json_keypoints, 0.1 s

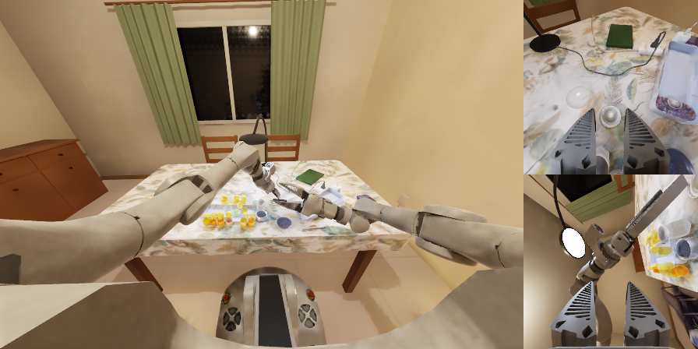R 279 -54 211, 27 93 26, -14 30 -94, 76. L 458 -49 64, 41 -35 -84, -65 -76 0, 69. Base. Camera -235 24 594, 87 -1 -49, -2 -100 -2
{"right": {"points": [247.4, -165.0, 180.1, 286.3, -68.2, 256.5, 272.5, -39.0, 166.1]}, "left": {"points": [409.2, -6.8, 165.0, 429.7, -82.6, 63.9, 487.2, -14.9, 63.9]}, "base": [0.0, 0.0, 0.000]}

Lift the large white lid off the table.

{"right": {"points": [247.3, -164.8, 180.1, 286.2, -68.2, 257.3, 272.2, -38.5, 165.3]}, "left": {"points": [408.9, -8.0, 163.9, 428.8, -84.4, 63.0, 487.1, -15.8, 62.7]}, "base": [-0.3, 0.2, 0.000]}
